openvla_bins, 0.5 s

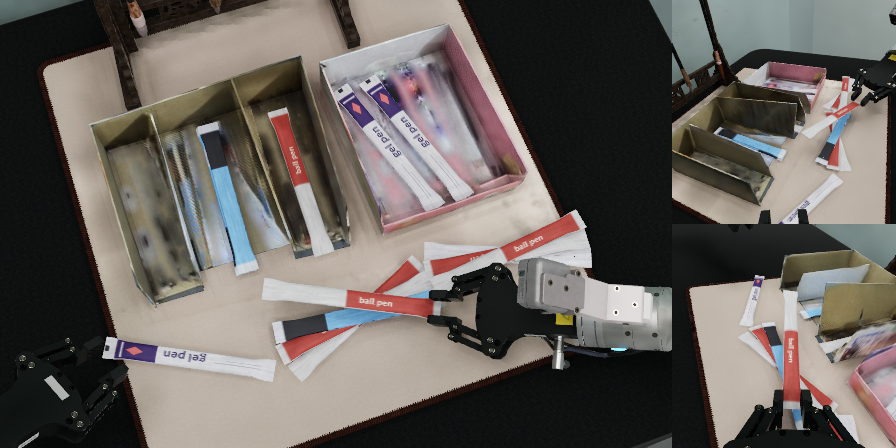R 102 83 962, -90 -1 43, 10 -97 20, 17. L -211 126 885, 64 -43 64, 69 68 -24, 27. Camera 1000, 0 -33 -95

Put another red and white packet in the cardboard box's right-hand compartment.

100 111 96 132 125 198 46 128 128 128 128 128 128 97
